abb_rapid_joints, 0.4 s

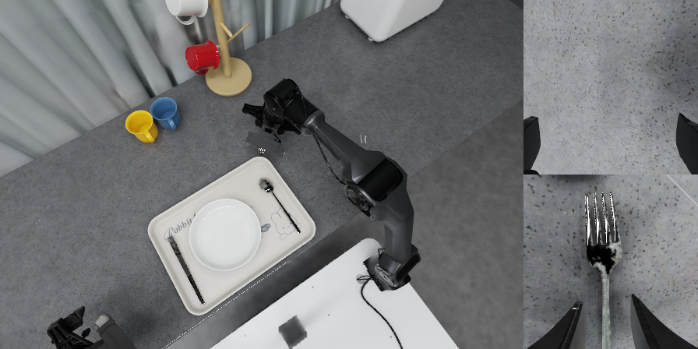R joints 10 119 -112 -2 70 -116, 481 -249 41, 24 -3 -97, 79 59 18, 30. L joints 18 65 -50 -19 53 117, 266 342 92, 53 0 -85, -85 1 -53, 99. Camera 151 -4 756, 29 -19 -94, -56 -83 -1
T_ROB_R: MoveAbsJ [10.3,119.3,-111.8,-2.5,70.3,-115.8], vmax, fine, tool0;
T_ROB_R: g_MoveTo 29.5;
T_ROB_L: MoveAbsJ [17.6,65.2,-49.8,-18.7,53.3,117.1], vmax, fine, tool0;
T_ROB_L: g_MoveTo 99.2;

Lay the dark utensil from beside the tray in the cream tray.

T_ROB_R: MoveAbsJ [9.7,122.4,-110.1,-1.5,67.4,-116.5], vmax, fine, tool0;
T_ROB_R: g_MoveTo 30.0;
T_ROB_L: g_MoveTo 99.8;
